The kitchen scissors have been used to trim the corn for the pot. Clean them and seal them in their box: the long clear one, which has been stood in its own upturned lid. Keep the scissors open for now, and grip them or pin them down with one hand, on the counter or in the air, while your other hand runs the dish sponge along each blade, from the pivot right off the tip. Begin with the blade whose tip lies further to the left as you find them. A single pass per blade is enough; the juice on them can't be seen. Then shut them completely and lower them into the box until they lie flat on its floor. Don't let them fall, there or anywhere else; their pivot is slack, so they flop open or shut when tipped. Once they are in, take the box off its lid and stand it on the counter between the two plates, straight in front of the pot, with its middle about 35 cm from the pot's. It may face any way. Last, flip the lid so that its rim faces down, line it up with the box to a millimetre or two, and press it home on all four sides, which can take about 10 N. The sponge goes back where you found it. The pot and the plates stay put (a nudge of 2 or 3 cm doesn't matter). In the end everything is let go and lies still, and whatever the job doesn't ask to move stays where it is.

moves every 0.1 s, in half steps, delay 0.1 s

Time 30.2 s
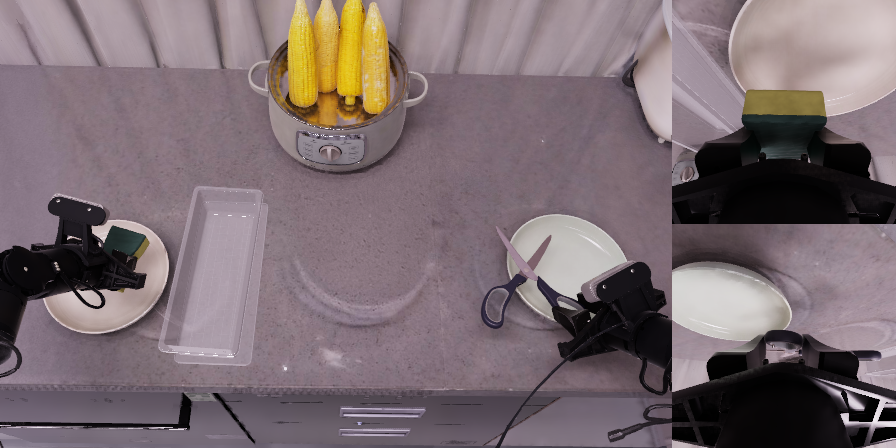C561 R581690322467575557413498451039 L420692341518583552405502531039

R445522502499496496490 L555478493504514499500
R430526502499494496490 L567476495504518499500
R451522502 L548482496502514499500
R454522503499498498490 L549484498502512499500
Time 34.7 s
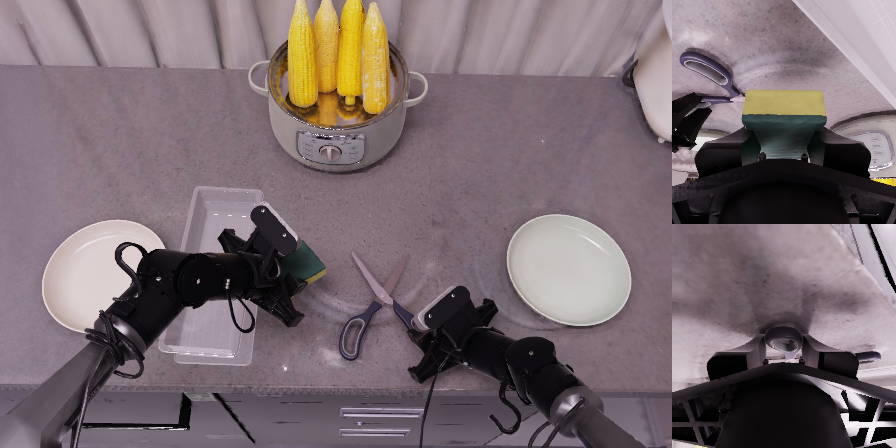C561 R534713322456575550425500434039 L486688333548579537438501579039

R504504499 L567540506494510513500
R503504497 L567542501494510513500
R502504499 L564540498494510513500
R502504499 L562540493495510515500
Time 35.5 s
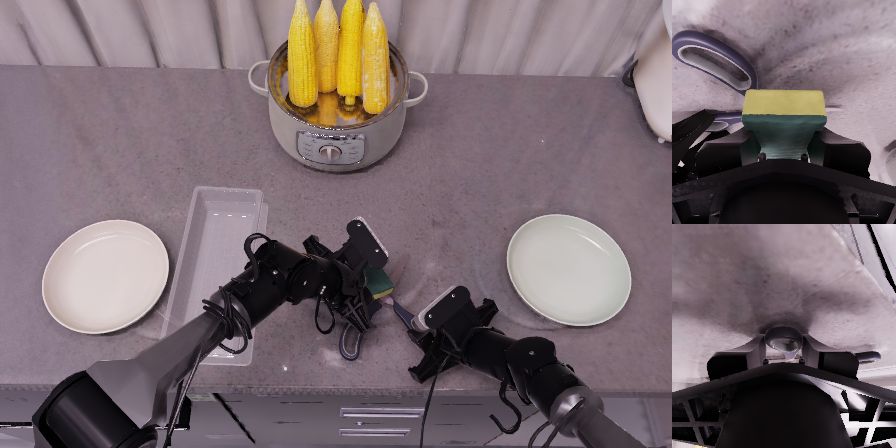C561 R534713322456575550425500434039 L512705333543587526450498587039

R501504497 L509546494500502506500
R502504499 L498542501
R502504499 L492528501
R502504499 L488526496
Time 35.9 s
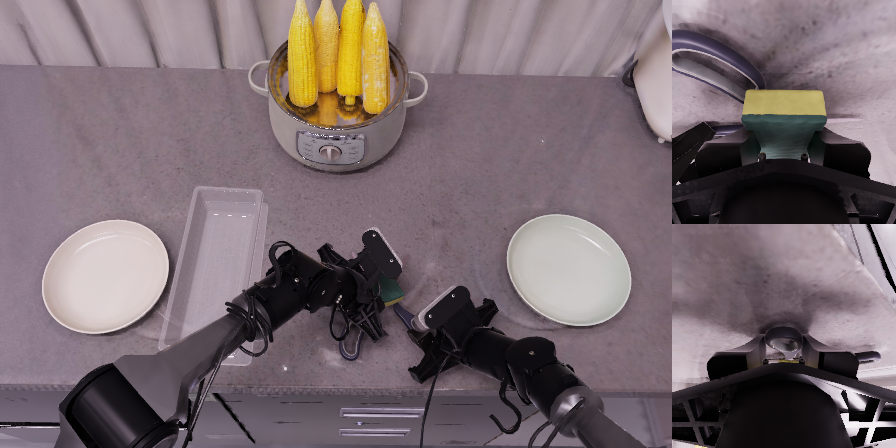C561 R534713322456575550425500434039 L515710333543586527450497587039

R502504499 L474526510498500507500
R504504499 L464524529498500507500
R504504499 L455524544500500504500
R501504497 L447524556
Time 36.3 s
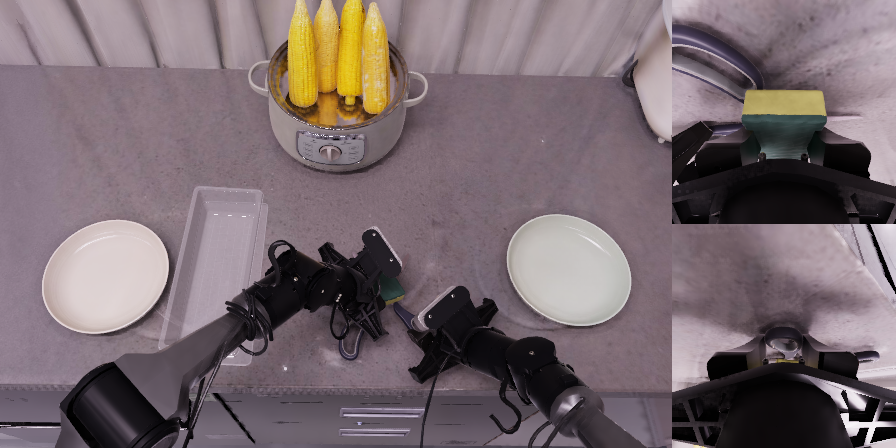C561 R534713322456575550426500433038 L515710336544586527451498587039

R501504497 L442522560
R504504499 L438520561500502506500
R504504499 L440514556
R501504497 L440514554499502503500
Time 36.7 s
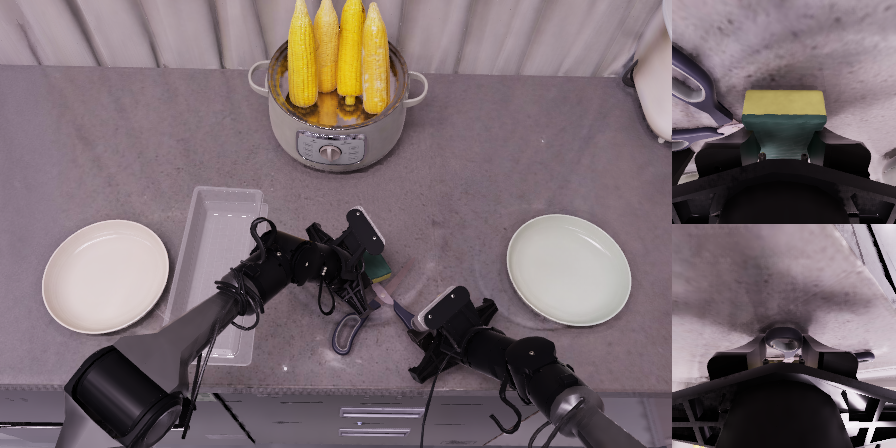C561 R534713322456575550426500433038 L510712345545584529451497587039

R502504499 L441514551
R504504499 L441512551497500503500
R504504499 L441512551496500501500
R502504499 L442512549
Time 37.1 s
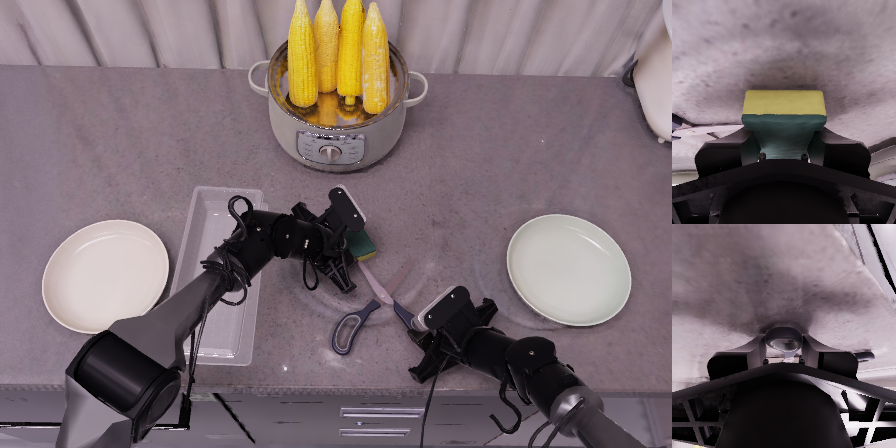C561 R534713322456575550426500433038 L503712356547583530451496587039

R502504499 L452510530
R502504499 L463490515
R503504497 L468468506498502505500
R503504497 L470450505498502505500
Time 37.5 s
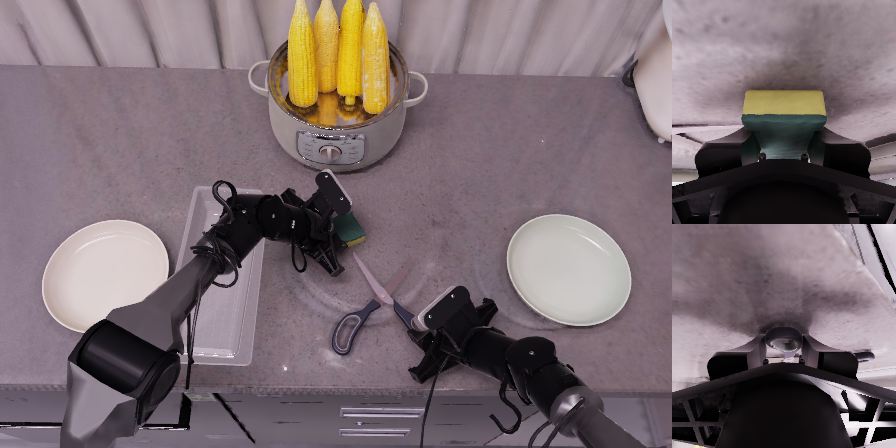C561 R534713322456575550426500433038 L500713361548583529450498587039

R502504499 L472432505
R504504499 L479438502
R504504499 L483456496
R501504497 L486470493
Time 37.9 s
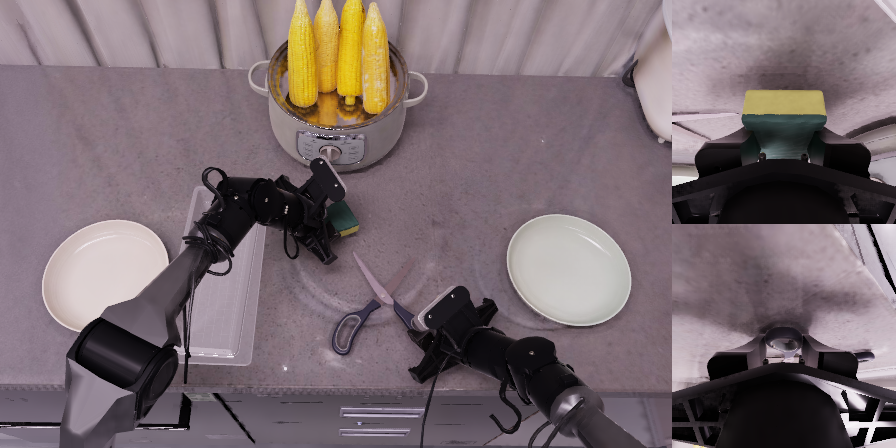C561 R534713322456575550425500433038 L498708364546584529451497587039

R501504497 L486474493
R502504499 L486472493
R502504499 L487472494
R502504499 L488474496
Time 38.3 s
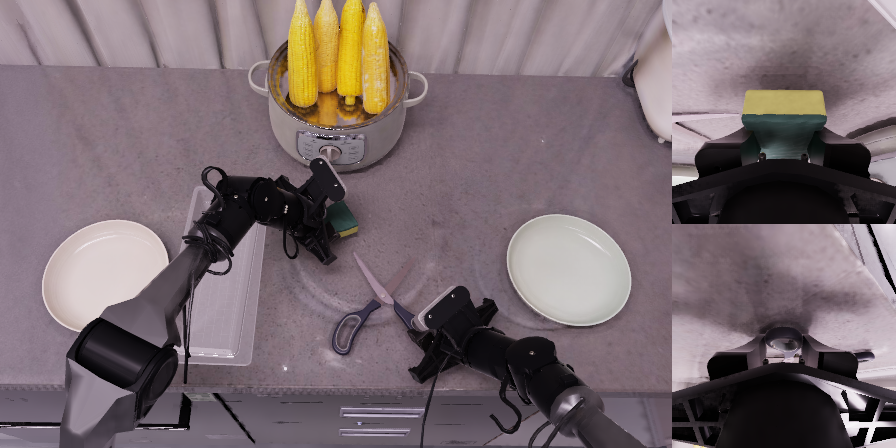C561 R534713322456575550425500433038 L497707363546584528451498587039

R502504499 L490478497
R502504499 L496484500
R502504499 L499494498
R502504499
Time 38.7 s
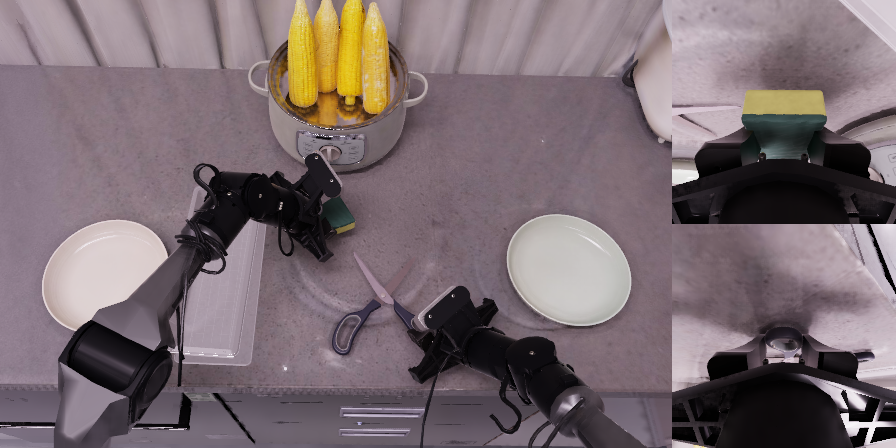C561 R534713322456575550425500433038 L496704363546584529451497587039

R502504499
R501504497
R501504497 L520512481498486505500
R502504499 L541520462495470509500
R501504497 L540518465497474508500
R501504497 L551512460501474504500
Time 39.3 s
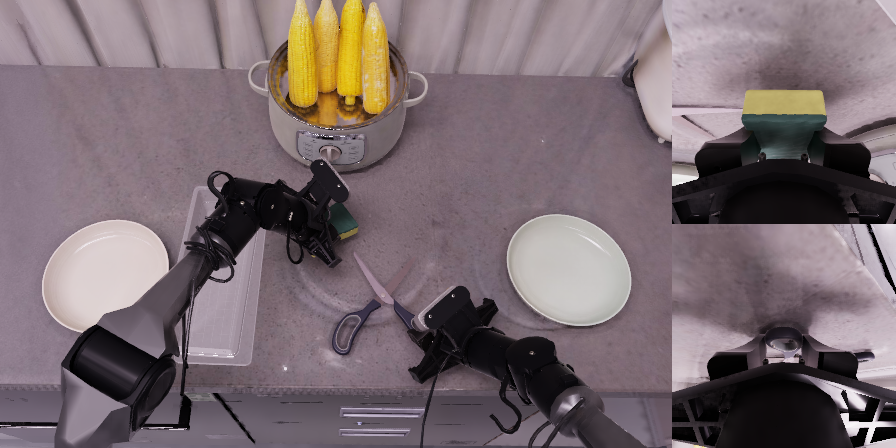C561 R534713322456575550425500433038 L498706359540586530443498582039

R502504499 L555508459507472502500
R502504499 L554504462508470499500
R501504497 L560500457511474496500
R501504497 L561496454514476492500
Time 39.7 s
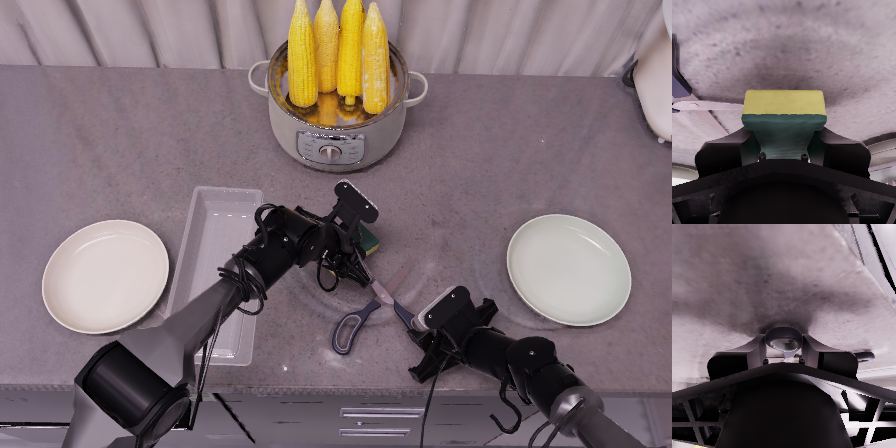C561 R534713322456575549425500433038 L507707351533587537431496572039

R502504499 L563494452517478489500
R502504499 L551508456515486490500
R501504497 L538526461512492493500
R502504499 L523540471509498496500
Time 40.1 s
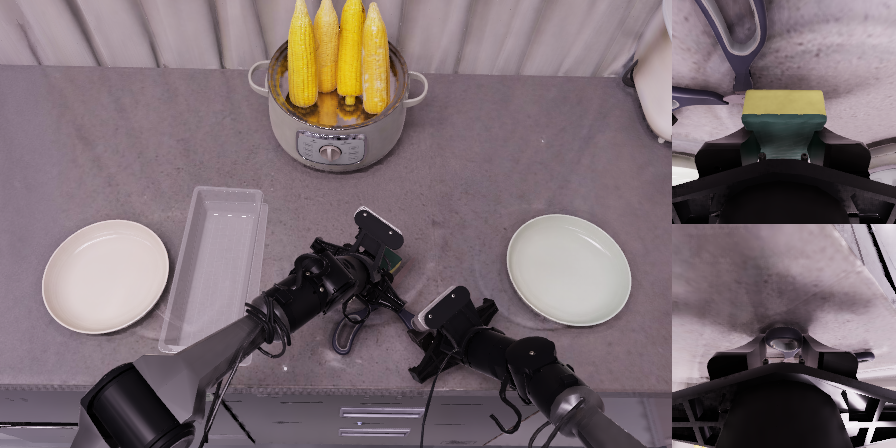C561 R534713322456575549425500434038 L515708342531584545422496562039

R501504497 L514546475510502498500
R501504497 L510530487509504501500
R501504497 L511528489506506504500
R502504499 L524528507504508505500
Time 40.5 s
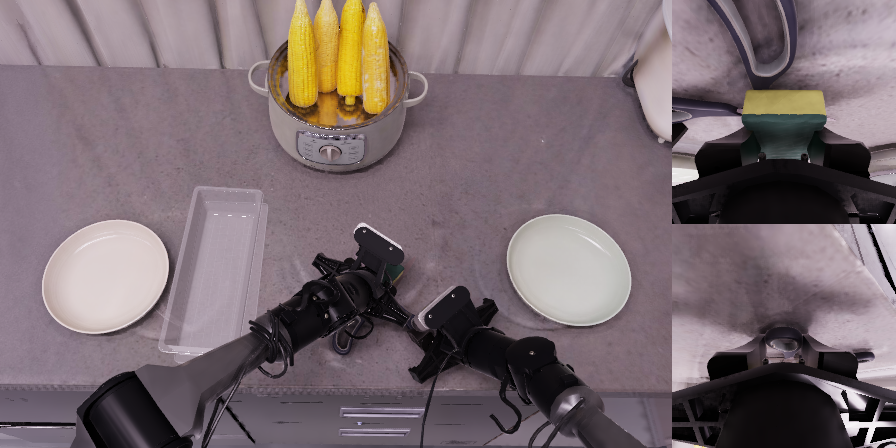C561 R534713322456575549425500434038 L516710340532581549419496559039

R502504499 L538528526506508504500
R501504497 L549526543508508503500
R502504499 L550528549508508503500
R502504499 L546528551506508504500
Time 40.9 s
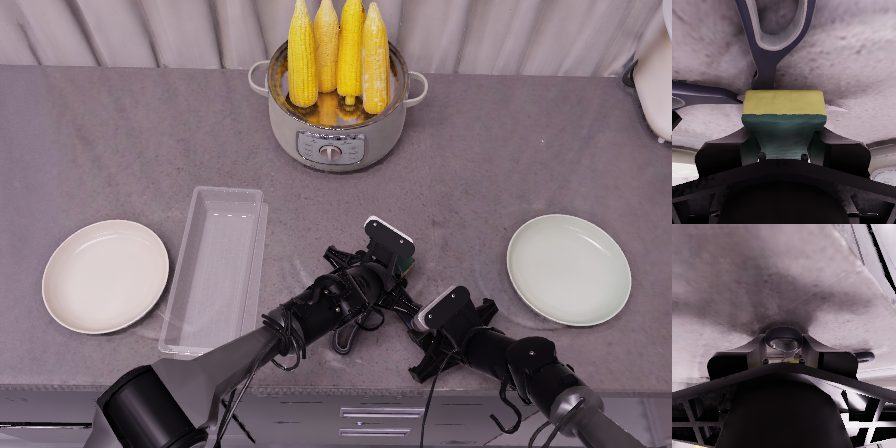C561 R534713322456575549425500434038 L523710345534579551420496560039

R502504499 L546526555506506504500
R501504497 L543524558507506502500
R501504497 L540520562510504498500
R502504499 L540520564511504496500
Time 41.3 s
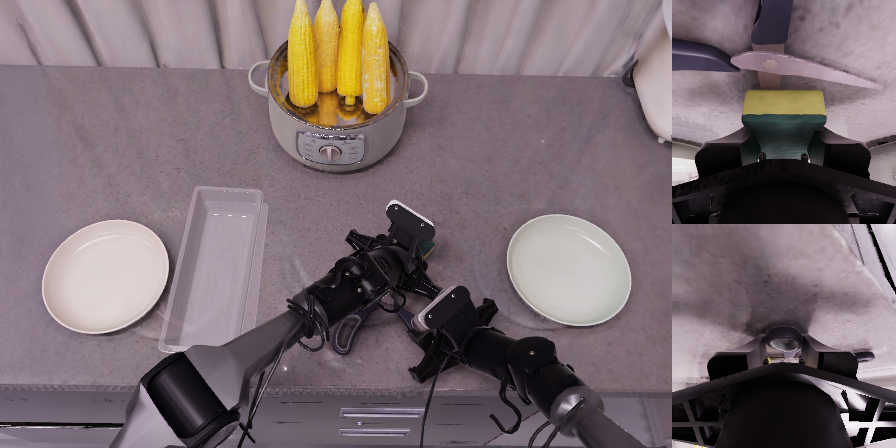C561 R534713322456575549425500434038 L532710353538576552421498561039

R501504497 L541518565511504496500
R501504497 L539518566511504496500
R501504497 L538520563509504496500
R502504499 L524520544508504499500
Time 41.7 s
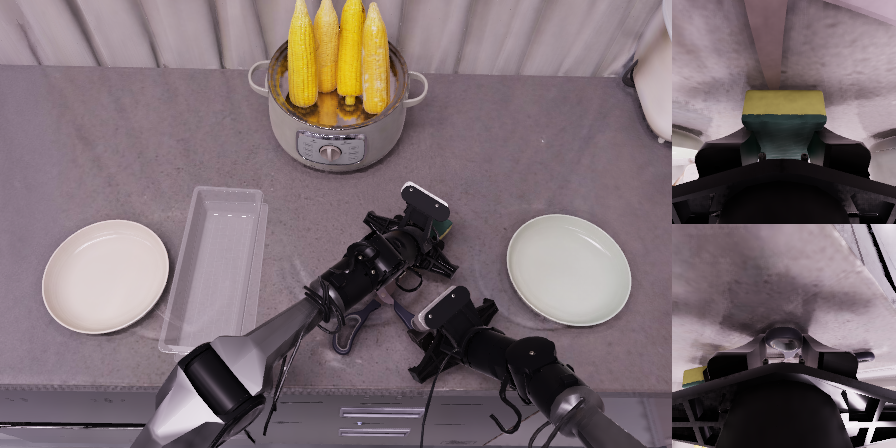C561 R534713322456575549425500434038 L539710362542572555421500561039

R502504499 L511498528509504501500
R501504497 L506478519511504500500
R501504497 L506460519514502499500
R502504499 L506442521516502496500
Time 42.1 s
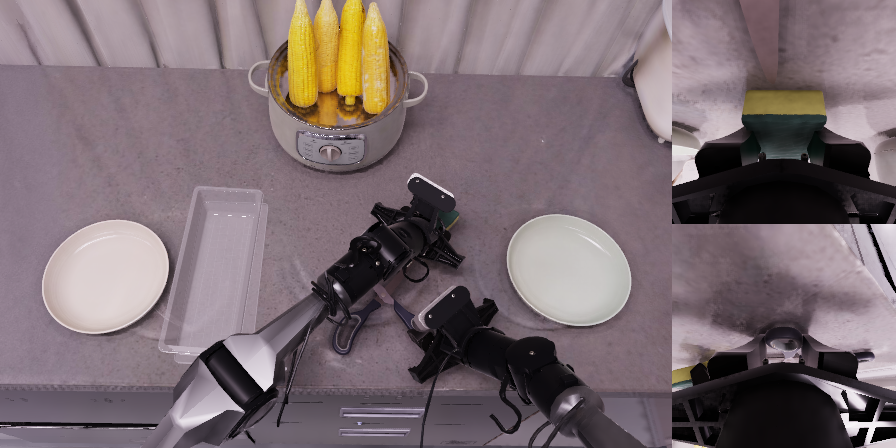C561 R534713322456575549425500434038 L541711366544571555421501561039

R502504499 L506444519516502496500
R501504497 L502454516514502497500
R501504497 L501466514514502497500
R501504497 L503474512512502497500
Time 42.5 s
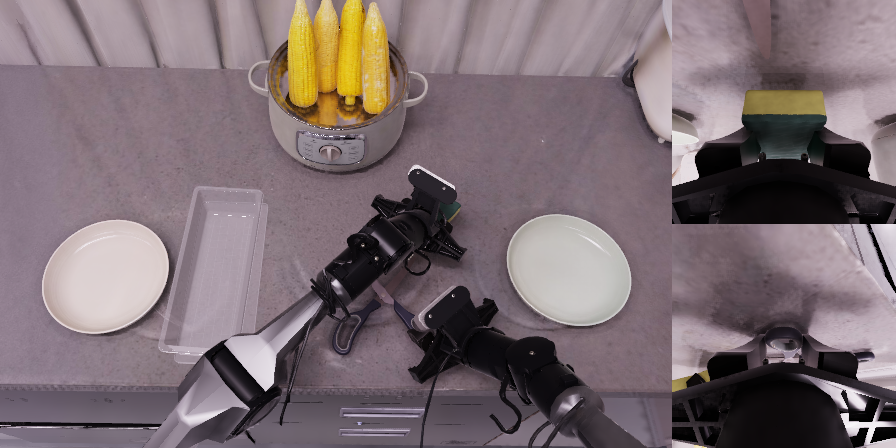C561 R534713322456575549425500434038 L541707367544569557421500561039

R502504499 L503474512512502497500
R501504497 L503468514514502497500
R501504497 L503470512512502497500
R501504497 L502474510510502498500
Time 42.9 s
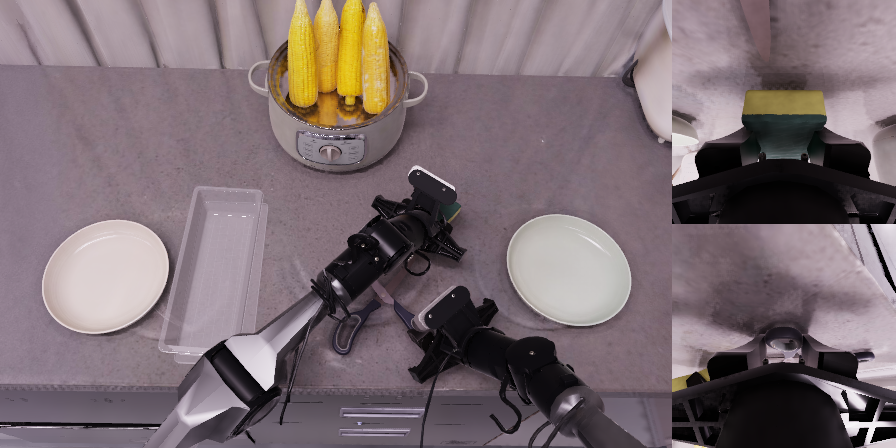C561 R534713322456575549425500434038 L542707368545569557421500561039

R502504499 L500480506506500500500
R502504499 L500484504
R502504499 L499492503
R501504497 L497506499
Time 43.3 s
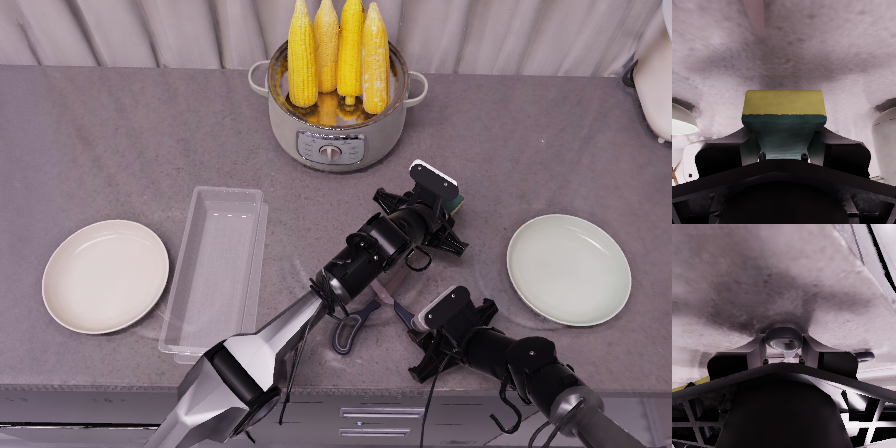C561 R534713322456575549425500434038 L542703369546566560421498562039

R502504499 L499508498
R502504499 L499508498
R501504497 L499506498
R501504497 L499506498
R501504497 L500506500
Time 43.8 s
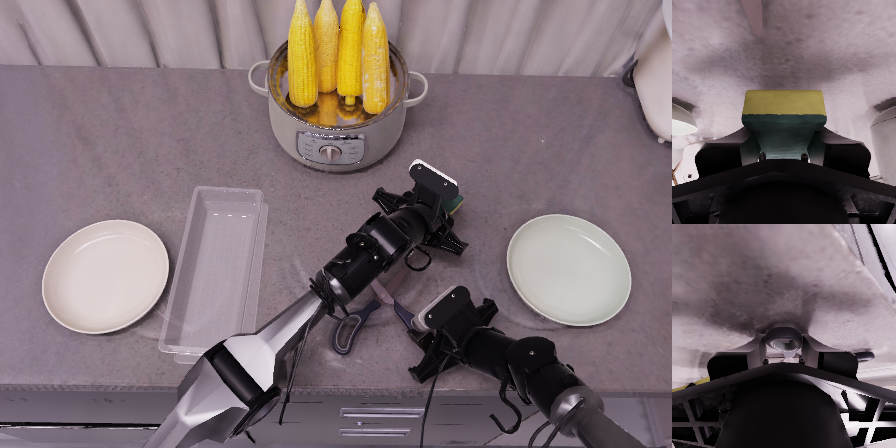C561 R534713322456575549425500434038 L542703369546566560421498562039

R501504497 L500506500
R502504499 L500506500
R502504499
R501504497
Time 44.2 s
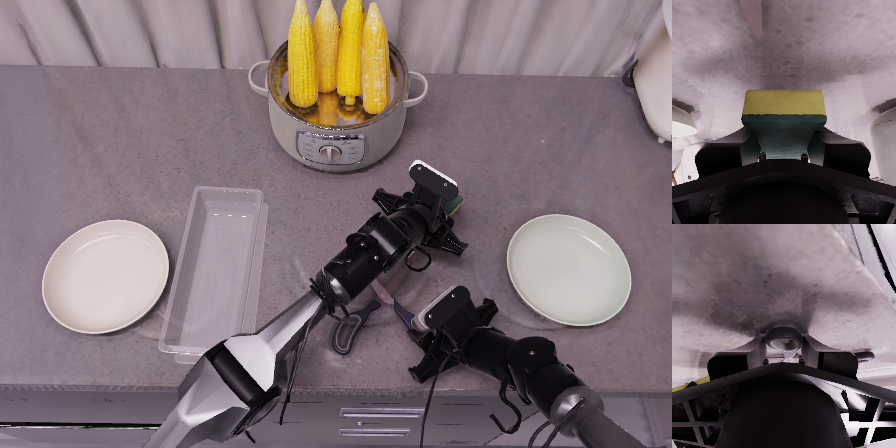C561 R534713322456575549425500434038 L542704369545566560421498562039

R501504497
R497502493496510495490 L476486494
R493500488493520492490 L451468489500496500500
R490498485488528492490 L434450490501494497500
R491498488491520495490 L452446498504494494500
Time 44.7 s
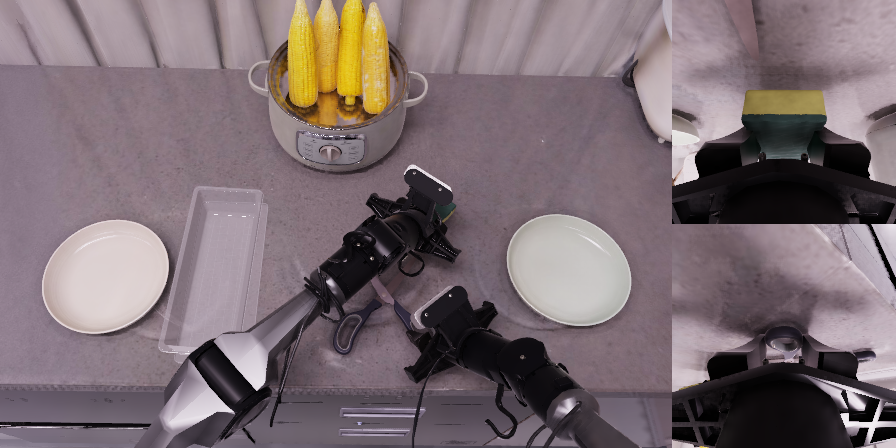C561 R533713321462578550419499441038 L536703366543569558421497562039

R489498487493520494490 L448444499502492495500
R488500485493522492490 L440452496501492497500
R485500484490528491490 L431456489497492499500
R489500487493520492490 L452466493499494498500
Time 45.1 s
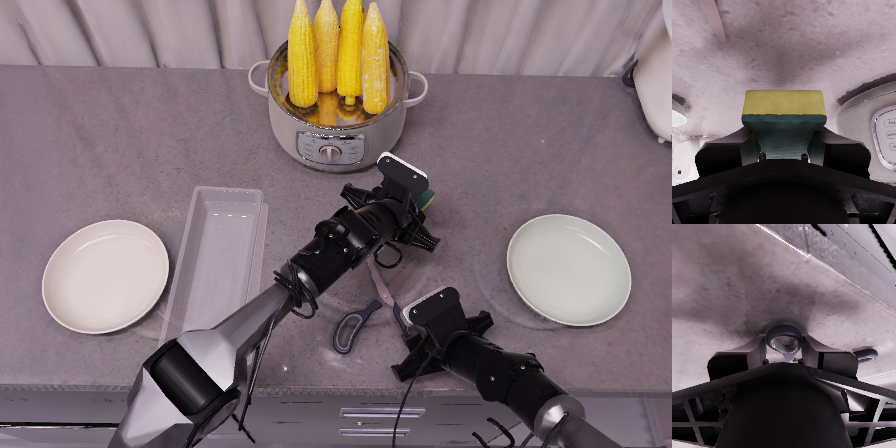C561 R531713319471582549413498451038 L526694365541568560419497558039

R489500489498522494490 L450468492499494498500
R487500490500524494490 L440470489499492498500
R486498491500526496490 L428470488497492499500
R491498495502518495490 L450478492499494498500
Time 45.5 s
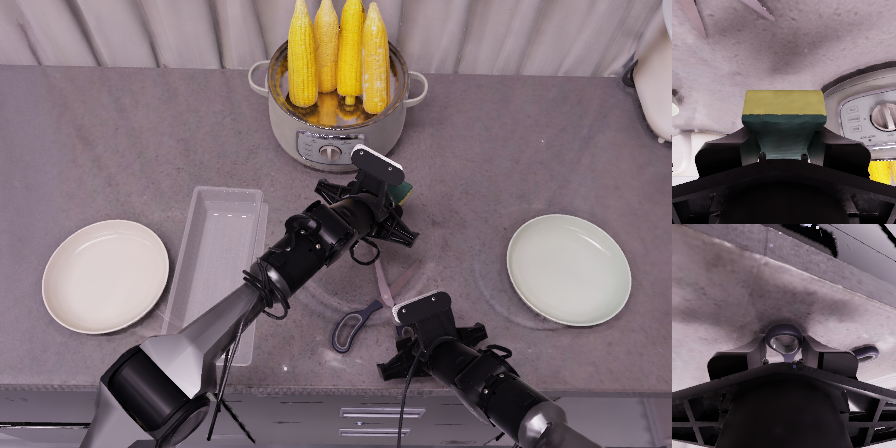C561 R529713316480583551406499465038 L516687363539569562417497555039

R490498497502516495490 L448484493499494498500
R488498496502520495490 L436490491496492500500
R483498496502524495490 L426492486496492500500
R488498498502516495490 L449496490496494500500
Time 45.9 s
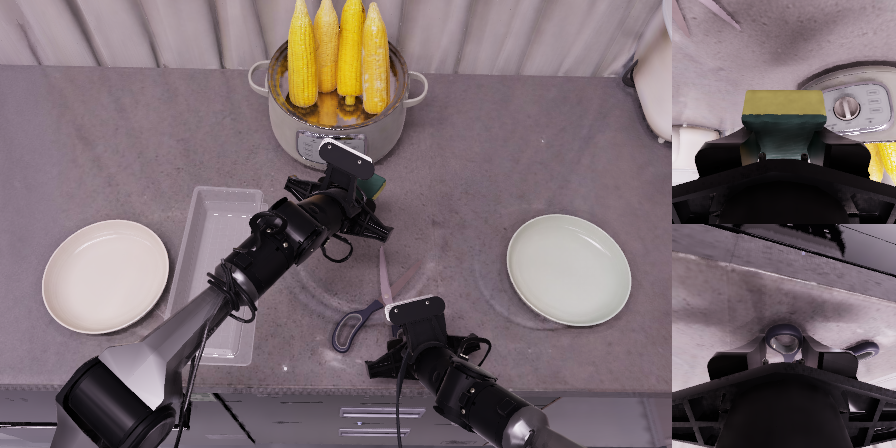C561 R526713316487583553403499478038 L505681362536569564414497551039

R488498498502516495490 L446504489496494500500
R486498497502520495490 L437510488496492500500
R484496498502524495490 L424516483494492500500
R488496498504516494490 L447516491496494500500
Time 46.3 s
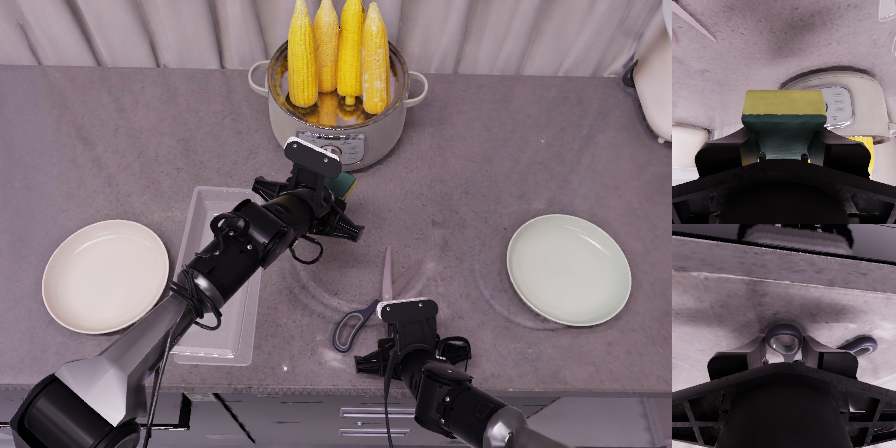C561 R524713315494584554400499491038 L494679360533569565412497547039

R488496498504516494490 L445518492496494500500
R484498498504518494490 L438522490493494498500
R482496498504524494490 L426524486491492499500
R487496499504516494490 L450524492493494498500
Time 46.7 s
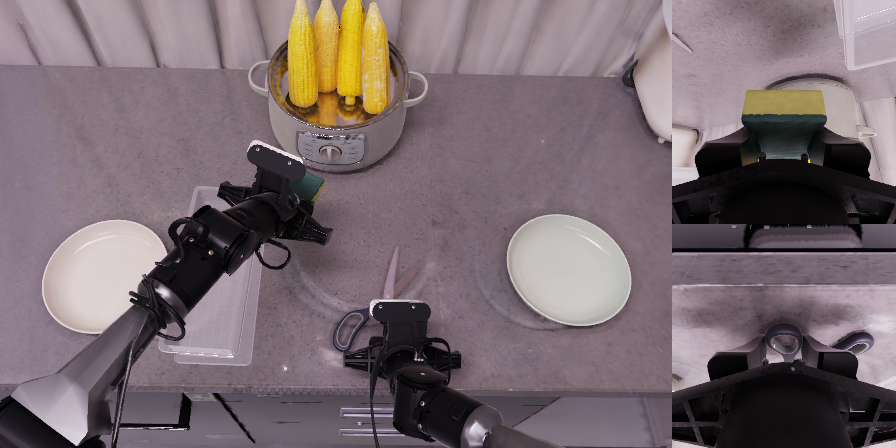C561 R522713315502584555400500504038 L482677358530570565410498544039

R494492500502506495490 L448524493494494500500
R494488500503496497490 L441528491494494500500
R494484500505494496490 L428530488492492501500
R494484500504492494490 L450530492493494498500
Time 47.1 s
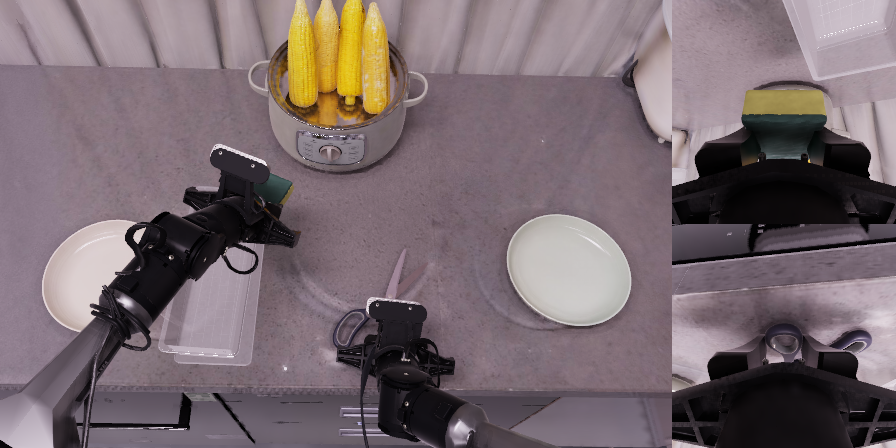C561 R521713314505584554401500510038 L473676356528570566409498541039

R494482502504492494516 L448530493493494498500
R497480503504492494516 L441532491491494499500
R495478504505492496513 L427534490491492499500
R489478504506490498500 L448534495490494497500
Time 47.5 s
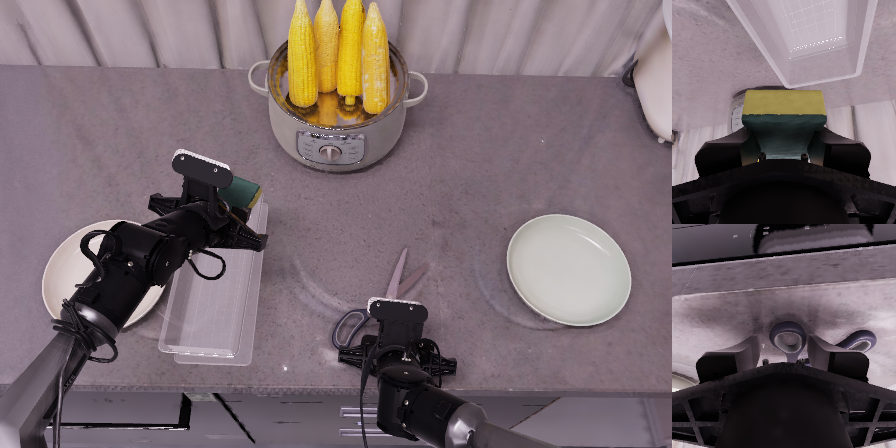C561 R522713314507584553401502511052 L461676354525570567407497537039

R487478505508490499500 L450540492488494498500
R487478505508490499500 L442544491488492498500
R487478505508490499500 L428548488487490499500
R490478506508492499500 L451546491486494497500
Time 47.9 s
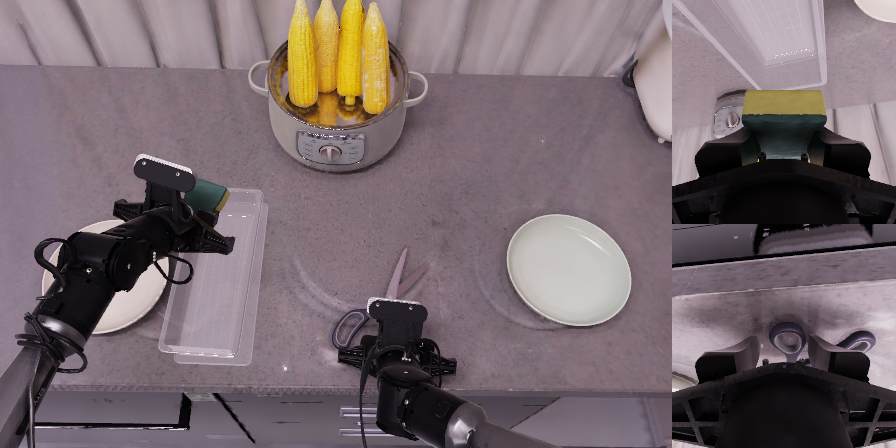C561 R522713314507585553401502511052 L450675352522570568406497533039

R490458508508492499500 L451552491488494496500
R492438507506492500500 L446562489486494497500
R495422509507494502500 L432568486485492495500
R495434509508496503500 L453558495487494494500
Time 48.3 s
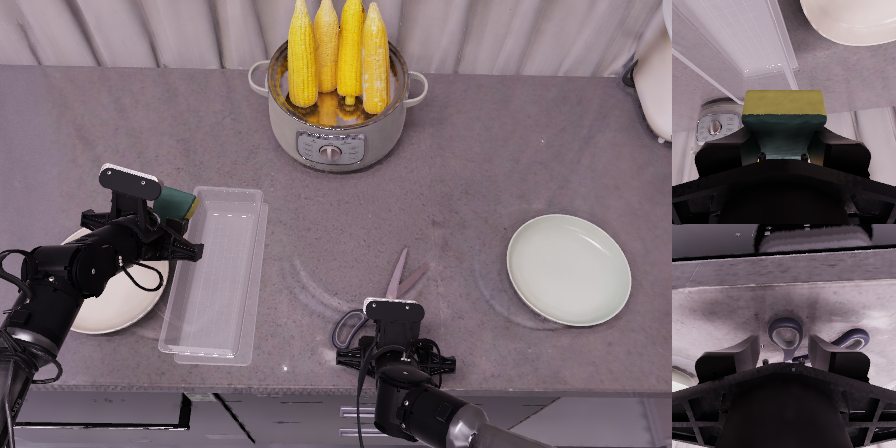C561 R521709313507585553400503507052 L437679349518572567404497529039

R513438516510500513500 L455560496489494494500
R526436522511502523500 L450568494489492494500
R537428528514502529500 L439576492489490494500
R525448520513498521500 L457566495489492494500
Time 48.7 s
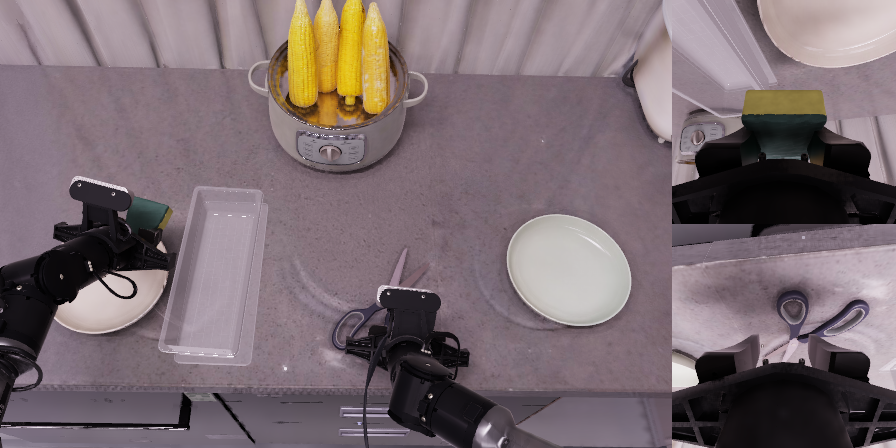C561 R526701315502584554401495511052 L427683347516572567404497526039

R523450519517496521500 L457566495488492492500
R527446519521496526500 L452572493488492492500
R533436523525498531500 L440582489487492490500
R517446521520498524500 L458574493487494490500
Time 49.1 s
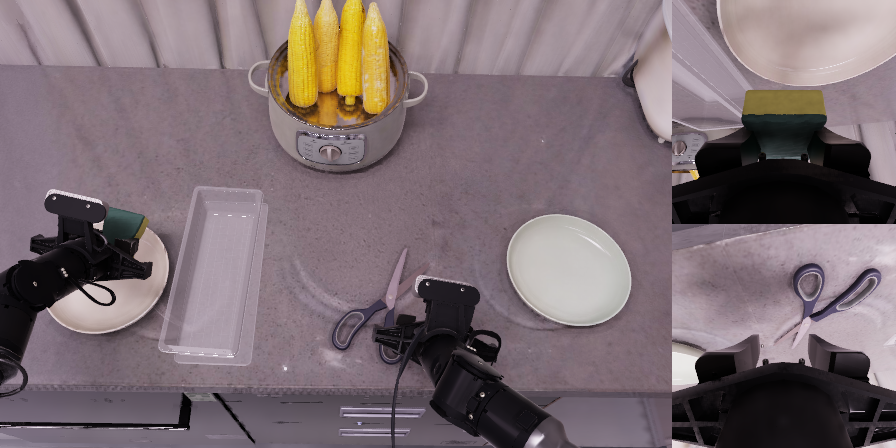C561 R532696316496581558402486512052 L419687346513572568403496523039

R517442521526498522500 L461580494487494490500
R523434521533498523500 L458592493485492489500
R528432521535498523500 L458596491484492487500
R531424529540500525500 L476598493486494486500
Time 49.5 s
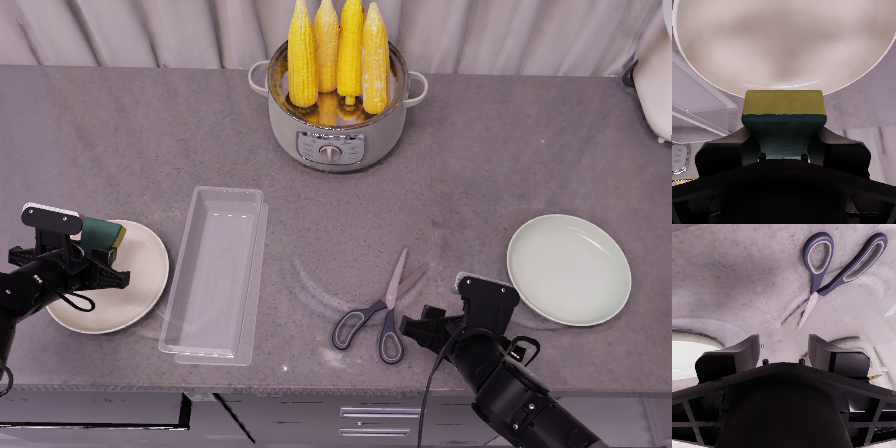C561 R539690318490575566404475514052 L410692345510572568402495521039

R534418536546500525500 L494598496486496486500
R520428533539498521500 L509586496486498486500
R518426540543496522500 L513584495487498484500
R523420547547498522500 L515588494487496484500
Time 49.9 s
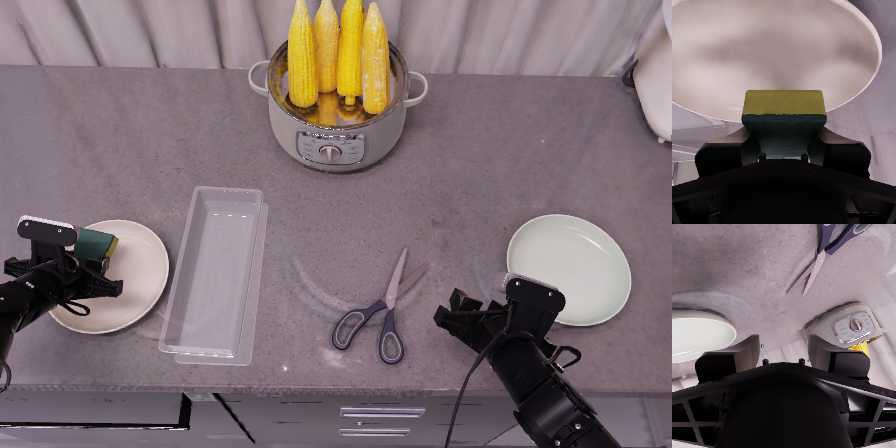C561 R547683321488563577408465514052 L406700345509572569402494519039

R514428542544496519500 L517580493487498484500
R514420546549496519500 L517568493485498484500
R519412553554496522500 L520556492484500482500
R520410544559488528500 L522552489484500482538
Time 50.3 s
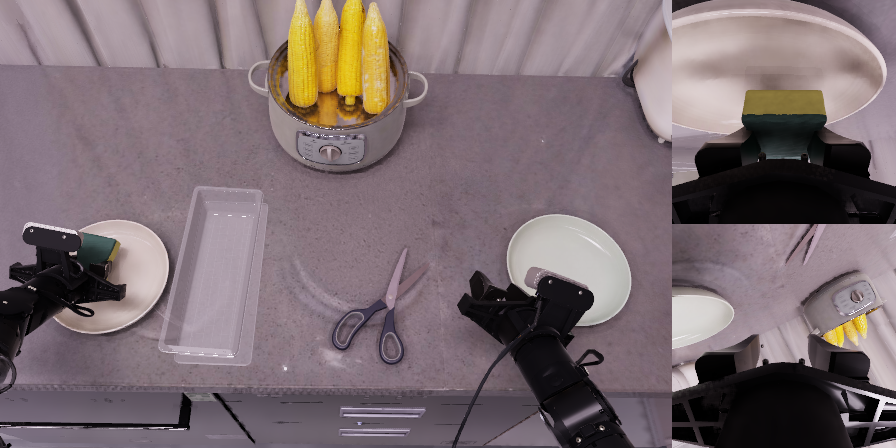C561 R555678328487546588411455510052 L405704345508572569402493518039

R512414530558476533500 L522550491486500482538
R488436513542472524500 L522550491486500482524
R467454503526472516500 L520540490488500485505
R468462502516482513500 L518508491491502488500
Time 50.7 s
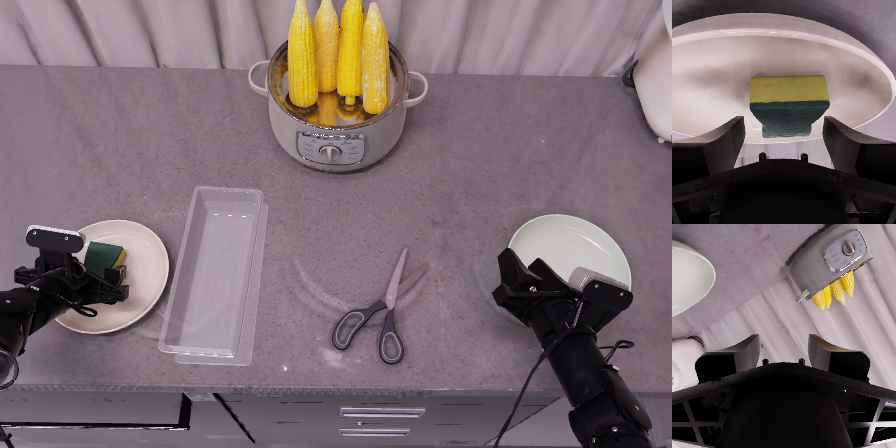C561 R559671331479526594415448495052 L406709345510574566401498517075

R478466504511490513500 L512480493495502493500
R481470506511492513500 L507466497
R483470505511492511500 L503464501
R484472504510492509500 L500462504
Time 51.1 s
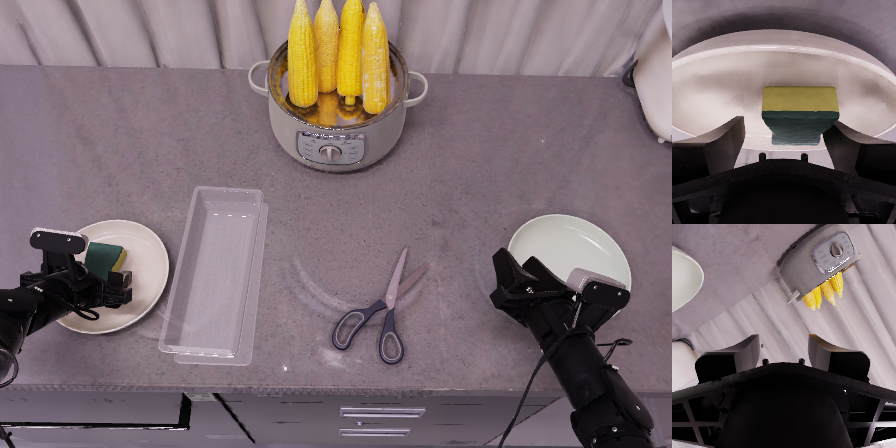C561 R558670331476524594416446493052 L408708343513577563402503518075

R489476504507494508500 L500464504
R493482503506496504500 L498464507
R497486503 L498464507
R499492503 L498464505
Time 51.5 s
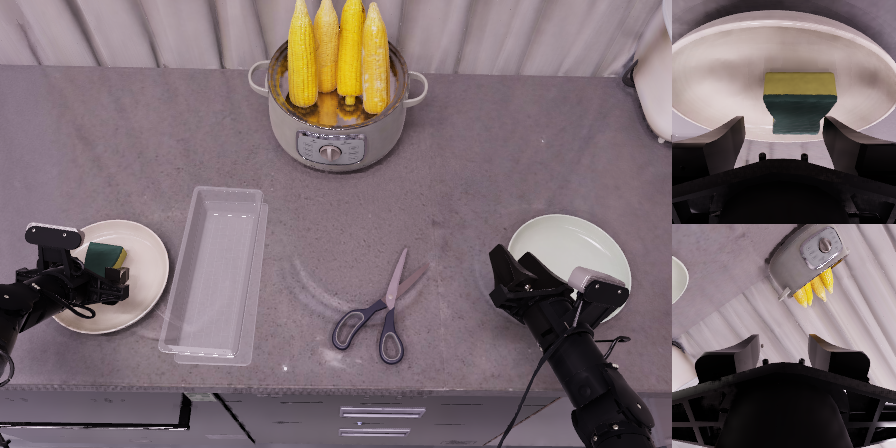C561 R556668332473521594418443489052 L408705343514577563402503518075

R501494502 L498464505
L498466505
L498472507
L497478508
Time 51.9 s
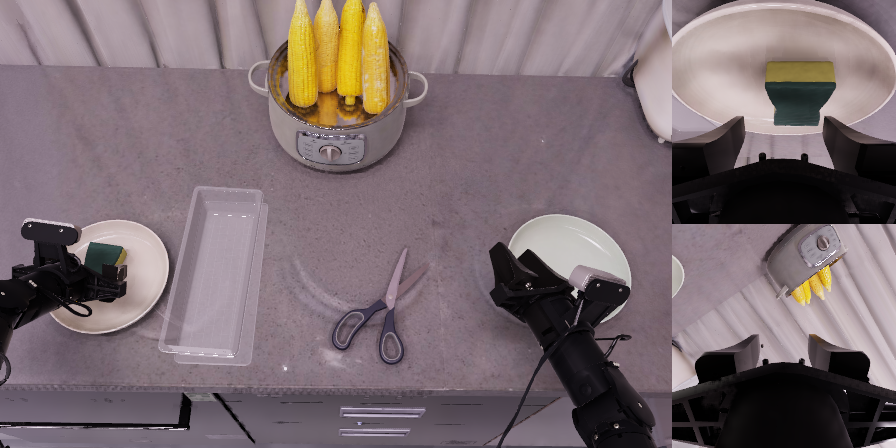C561 R556667332473520594418443488052 L408702343514577562402503518075

L497480508
L497480508
L497482508
L497482508
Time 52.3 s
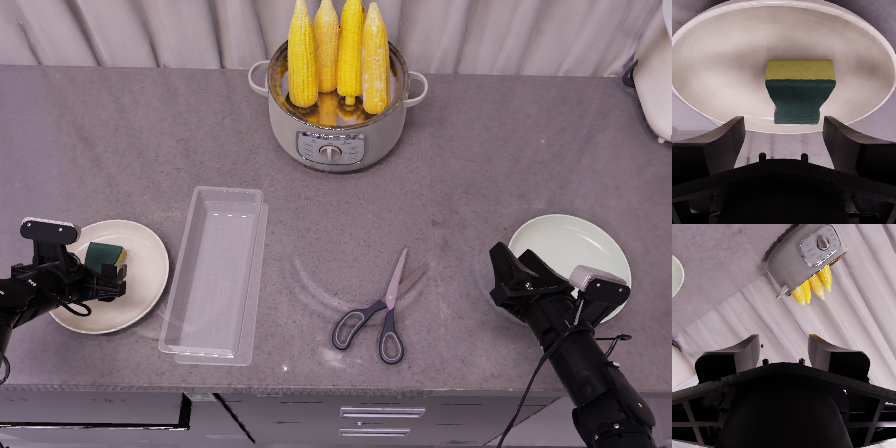C561 R556667332473520594418443488052 L408701343514577562402503518075

L498486505
L498490505
L499494503
hold
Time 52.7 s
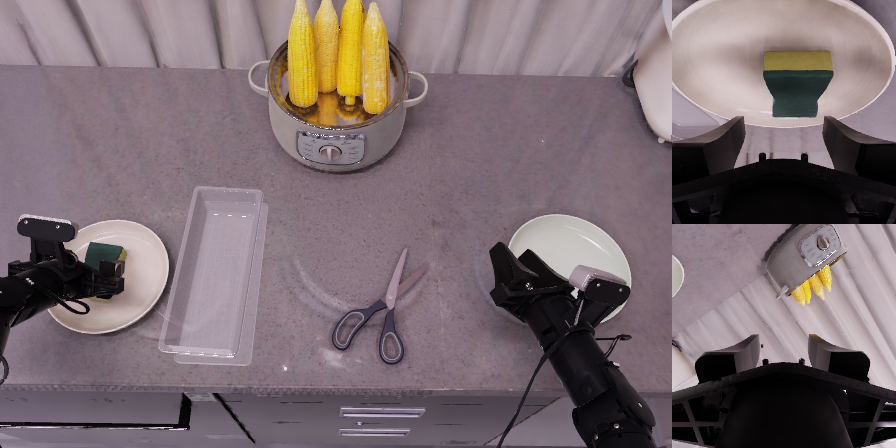C561 R556667332473520594418443488052 L407700344513576564402502518075

hold
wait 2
L527486498499506498500
L552472496496512495500
L571462495493516492500
